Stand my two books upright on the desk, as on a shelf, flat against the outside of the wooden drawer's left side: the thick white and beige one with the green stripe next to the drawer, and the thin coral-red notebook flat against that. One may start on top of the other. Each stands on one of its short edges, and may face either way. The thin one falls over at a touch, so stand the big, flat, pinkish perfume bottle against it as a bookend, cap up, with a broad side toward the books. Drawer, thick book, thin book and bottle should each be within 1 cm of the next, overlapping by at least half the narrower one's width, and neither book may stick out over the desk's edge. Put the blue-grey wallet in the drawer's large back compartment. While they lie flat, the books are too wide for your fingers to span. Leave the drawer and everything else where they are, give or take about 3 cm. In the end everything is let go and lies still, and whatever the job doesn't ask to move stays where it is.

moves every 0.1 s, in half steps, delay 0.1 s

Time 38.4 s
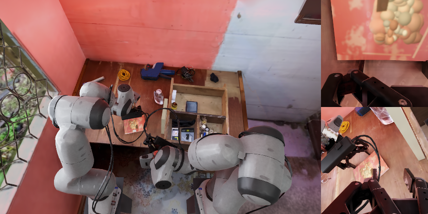C561 R489768351484552584577559478046e568639283 L451808401501600500402500479088e429655331

R483528482513510525500 L500498443500474500500
R485528480513506519500 L503500448500480500500
R484532480512506521500 L504498449502478501500
R479532480511508529500 L504500444500468500500
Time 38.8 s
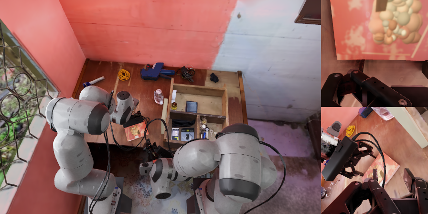C561 R486774347481543588564573478046e552642285 L451808391500600500407500462088e430651325

R479546468517508531500 L511500430500464500500
R477548467517510531500 L511498434500464500500
R478544472515512530500 L513498448500466500500
R477542473515512530500 L516500446500466500500
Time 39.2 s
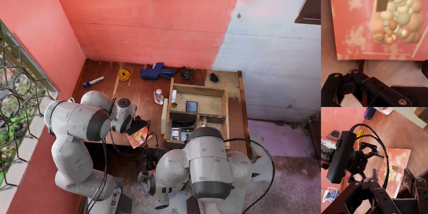C561 R481784340478528593544588483046e531652285 L454808377500600499421500439088e432648320

R479544470517512531500 L516500451502464501500
R479544468517512531500 L518498453502466501500
R479542468515510530500 L513500473500482500500
R480540470515510530500 L508498490
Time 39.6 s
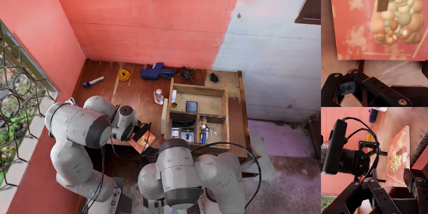C561 R476794334480513597520598491046e511668281 L457808368500600500435500424088e433646314

R482538471515512530500 L497470508
R482536471514512528500 L493440508
R486524478509508518500 L491440508
R496506492504504506500 L479464518502514501500
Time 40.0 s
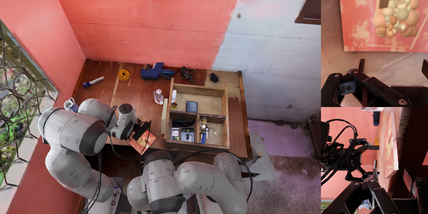C561 R472802328485501599500600499046e501682276 L456798370500600500436501424088e431644309

R504494501 L469486536504528501500
R503494503 L464478551504532501500
R502496501 L472472552504532501500
R502496501 L485468552504532501500
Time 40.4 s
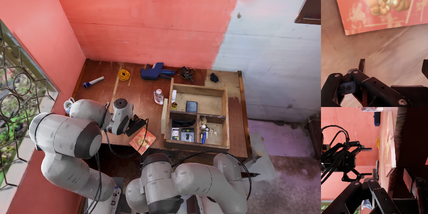C561 R472801328485500599500600500046e500684276 L450794378500600504420502441088e427642305

R502496501 L487470551504532501500
R502496501 L497470554504532501500
L503470554504532499500
L509470554504534499500
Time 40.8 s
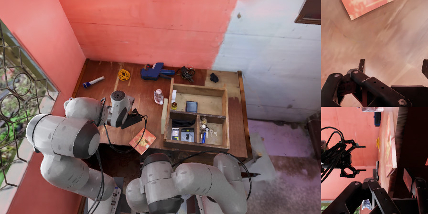C561 R472801328486500599500600500046e500684276 L450788389501600508407504463088e427642305

L512472553504532501500
L518474553504532501500
L520474553504532501500
L520474553504532499500
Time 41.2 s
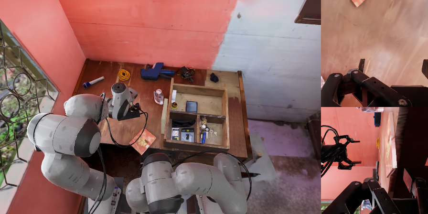C561 R472801328486500599500600500046e500684276 L453781400502599512401504487088e427642306

L520472553504532499500
L518474546502528501500
L514480540502524501500
L510484533502520501500
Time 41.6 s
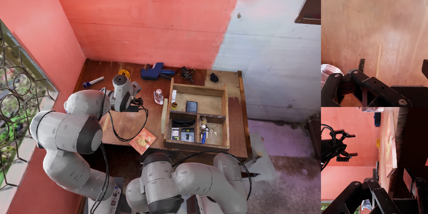C561 R472801328486500599500600500046e500684276 L456776410505599514401503510088e428643309

L504494518500510500500
L504494514500508500500
L504492518501510498500
L504490520501510498500
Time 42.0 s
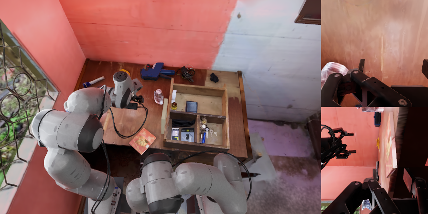C561 R472801328486500599500600500046e500684276 L457774413506599515402503518088e428644310

L503494516500508500500
L504494514500508500500
L503494516500508500500
L503494516500508500500
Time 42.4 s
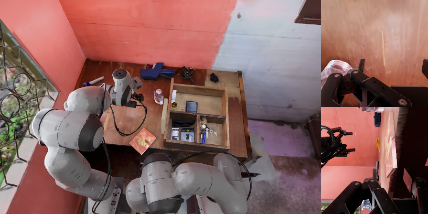C561 R472801328486500599500600500046e500684276 L457772416507599516403503524088e428644311

L504496512
L503500505
hold
hold
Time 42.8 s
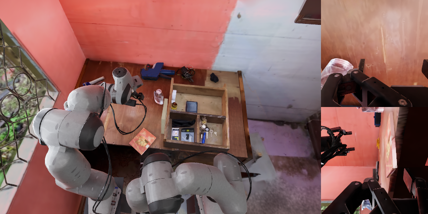C561 R472801328486500599500600500046e500685277 L458772417507599516404503526088e428644312

hold
R495512522
R487526544500502500500
R484528568
R485516571
R490504547
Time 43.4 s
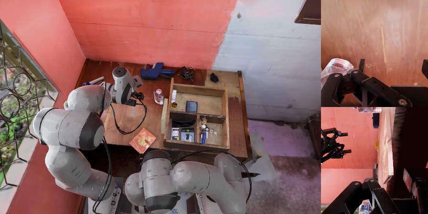C561 R470804340488500599500600500046e499687280 L458772417507599516404503526088e428644312

R494502525
R496502513
R497502509500500500460
R496502505500500500460
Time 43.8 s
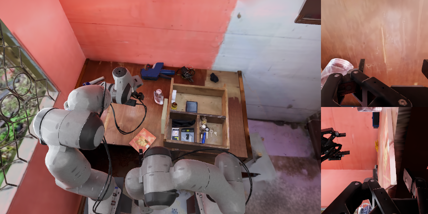C561 R470804344487500599500600500043e499687283 L458772417507599515404503526088e428644312

R496502501500498500460
R498502499500498500467
R498502499500498500476
R497502501500500500485
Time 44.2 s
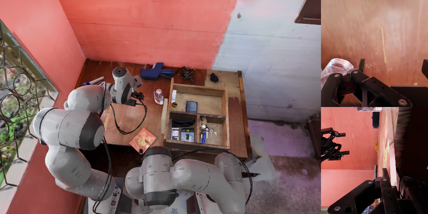C561 R470805344487500599501600500008e499687283 L458772417507599515404503526088e428644312

R497500501500500500492
R497502501500500500492
R500502500500500500492
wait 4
R500460500
R500420500
R503428499
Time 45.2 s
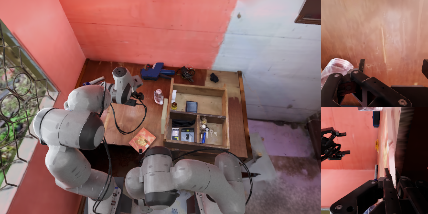C561 R469798344487500599500600500008e500684283 L458772417507599515404503526088e428644312

R507474498
R506510502
hold
R497492501
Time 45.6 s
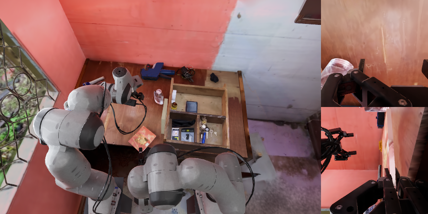C561 R469795344487500599500600500008e503678283 L458772417507599515404503526088e428644312

R502496501
hold
hold
hold
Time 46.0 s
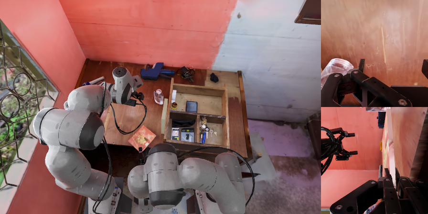C561 R469795344487500599500600500008e504677284 L458772417507599515404503526088e428644312

hold
R499488510496506513492
R499478523489514526492
R501472530485518531492
R502474526487516532492
R506478521488516530492
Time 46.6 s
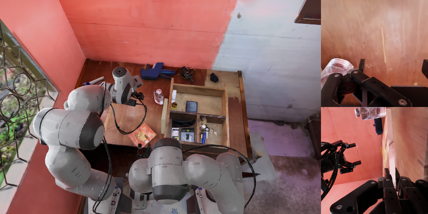C561 R469789350497506600478597493008e508671287 L458772417507599515404503526088e428644312

R506478519488516530492
R508474522488516530492
R512474521488516530492
R515476518486516529492
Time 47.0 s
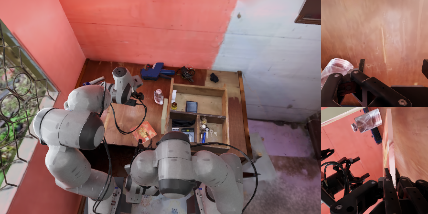C561 R470784355507515599455589489008e515664290 L458772417507599515404503526088e428644312

R513476519486516529492
R517476518488516530492
R520478517488516530492
R523478512488514530492
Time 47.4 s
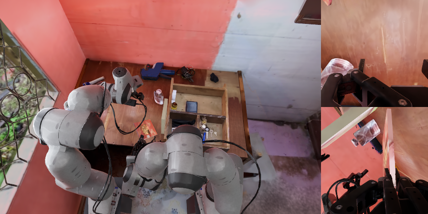C561 R474778359514526596434575489008e524657292 L458772417507599515404503526088e428644312

R523478512487514532492
R528482511487516532492
R528484511486516529492
R530484512486516529492
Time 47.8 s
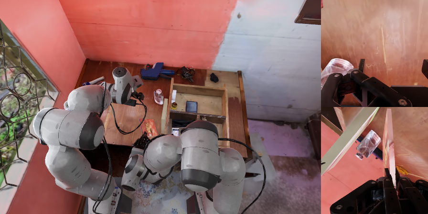C561 R479774362517538591418556492008e534650293 L458772417507599515404503526088e428644312

R531486508487516532492
R534490507487514532492
R534492507488514530492
R535494510486514529492
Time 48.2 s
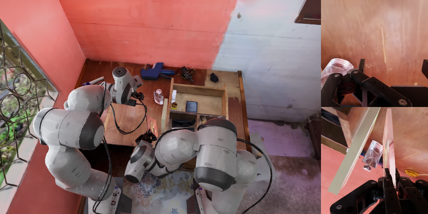C561 R486771364517550585406535498008e546645292 L458772417507599515404503526088e428644312

R532496511485516531492
R532502511487516532492
R532504513487514532492
R525508515488512530492
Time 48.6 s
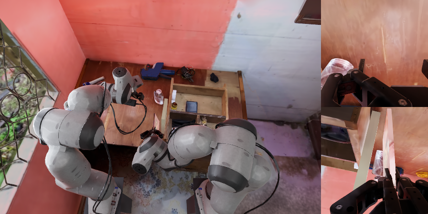C561 R493771367514561578401513508008e555642291 L458772417507599515404503526088e428644312

R522506516489512526492
R515506511494510519492
R508508501497502509492
R509508497
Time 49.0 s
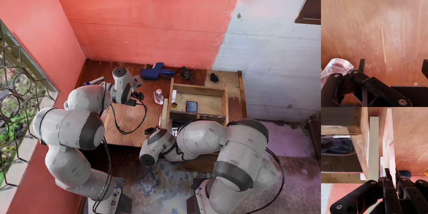C561 R497772369511567574401501514008e560641290 L458772417507599515404503526088e428644312

R509508497
R509506499
R504506499
R503508499
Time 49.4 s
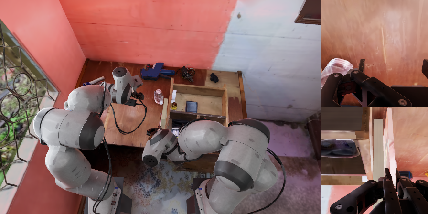C561 R500774369511567574401501514008e560641291 L458772417507599515404503526088e428644312

R500510500
R500510500
R498506499
hold
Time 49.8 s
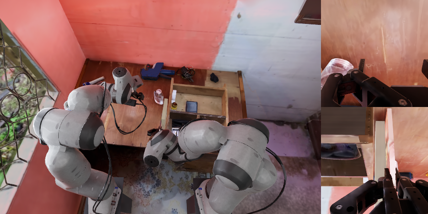C561 R500775369511566574401500514008e560641291 L458772417507599515404503526088e428644312

hold
hold
hold
hold
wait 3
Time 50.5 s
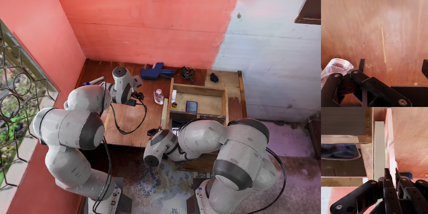C561 R500775369510567574401500514008e560641291 L458772417507599515404503526088e428644312

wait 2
R500502500500500500528
R500502500500500500528
R500502500500500500527
R501496503500502500518
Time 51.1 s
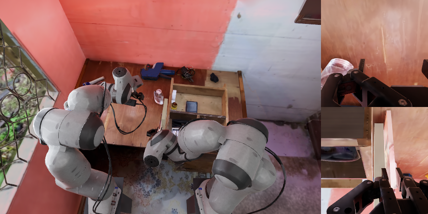C561 R500776368510567574401500514026e559641291 L458772417507599515404503526088e428644312

R501496503500500500509
hold
hold
hold
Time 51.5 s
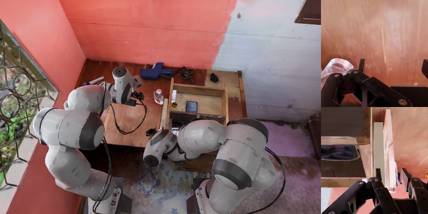C561 R500775369510567574401500514036e559641291 L458772417507599515404503526088e428644312

hold
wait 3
R499490489 L528498510507508498500
R497478476 L558496517515514494500
R496476473 L562500516513512494500
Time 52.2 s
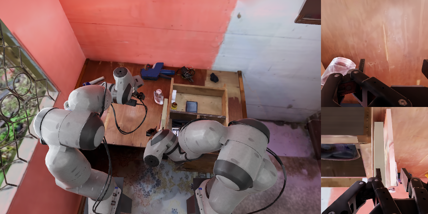C561 R499773367509567573401499513036e562640289 L464771419510597520405503532088e429645312

R496470463 L550502515512512496500
R495464452 L550496521514514496500
R494456443 L558498517515512494500
R497470440 L558500517513512494500
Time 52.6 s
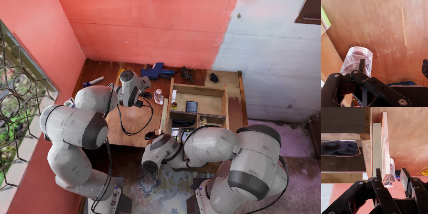C561 R498765358509567574401499513036e569639284 L476771423515595528409503541088e432646315

R493484439 L552498520515514494500
R493488439 L553498518512512496500
R497490463 L530500510507506498500
R499496472 L525498508507506498500
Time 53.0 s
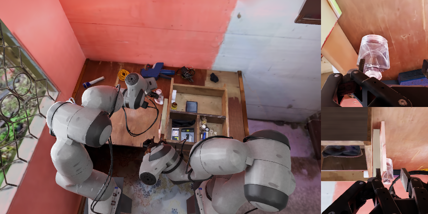C561 R497763347509567574401499513036e575639279 L486771426521592533412502548088e434648318

R497498472 L522496509507506498500
R495496465 L527500507508506496500
R499494472 L520502509505504497500
R500498481 L515500505505504497500
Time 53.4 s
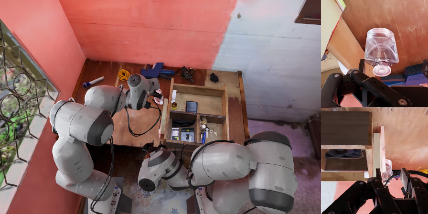C561 R496762341509567573401500513036e577639278 L490771427523590537414501552088e435649319

R499498483 L515498505
R499498483 L513498504503502499500
R499498483 L513498506504504499500
R499498485 L513500506
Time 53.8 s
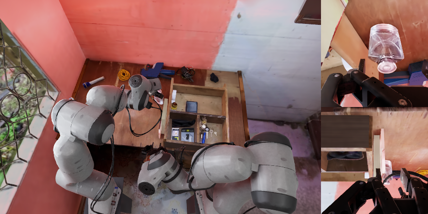C561 R496762338510567573401500513036e577639277 L493770428525589538416501554088e436649320

R498498487 L509500503
R499498491 L506500502
R499498496
hold
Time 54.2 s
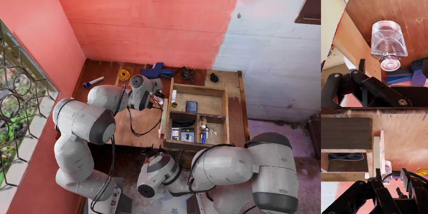C561 R495762337510567573401500513036e578639277 L494770428525589539416500554088e436650321

hold
hold
hold
hold
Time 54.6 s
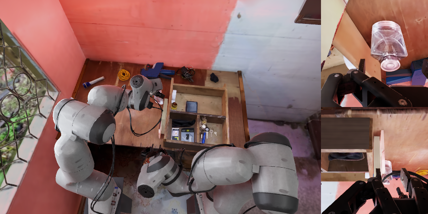C561 R495761336510567574401500513036e578639277 L494770429525589539416500554088e437650322

hold
L506526513
L511552523501498498500
L511544523
L511532518
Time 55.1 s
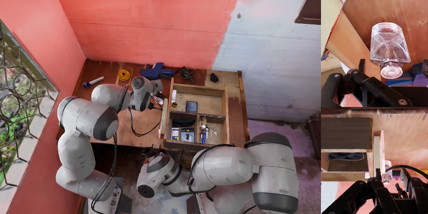C561 R495761336510567574401500513036e578639277 L496779432526588539415501553088e439654327

L511526516
L513540519
L512540521
L508522513
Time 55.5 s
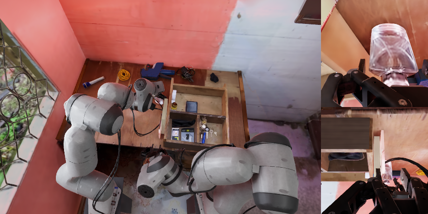C561 R495761336510567574401500513036e578639277 L498785435526588539416501554088e441658333

L505512510
L503506505502500501467
L501502503502500501467
L502498501500500500470
